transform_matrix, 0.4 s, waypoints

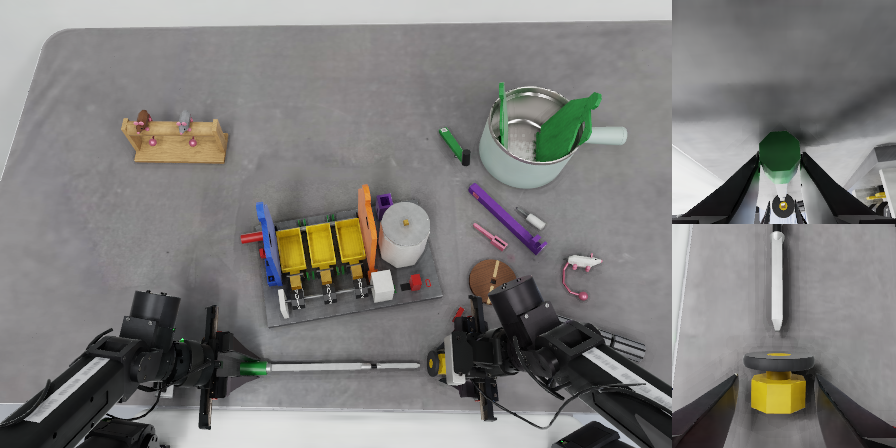R 147 -139 21, 0 54 -84, 100 1 1, 43. L 138 160 19, 7 -67 -74, 100 3 7, 20. Camera -1 2 866, 41 4 -91, 2 -100 -3
right matrix: -0.019 1.000 0.004 0.147 0.839 0.014 0.543 -0.139 0.543 0.014 -0.840 0.021; gripper: 0.043
left matrix: 0.026 0.997 0.071 0.138 0.741 0.029 -0.671 0.160 -0.671 0.070 -0.738 0.019; gripper: 0.020

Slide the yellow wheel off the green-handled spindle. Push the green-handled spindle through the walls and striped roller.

right matrix: -0.017 1.000 -0.002 0.145 0.837 0.015 0.546 -0.139 0.546 0.007 -0.838 0.021
left gripper: 0.000
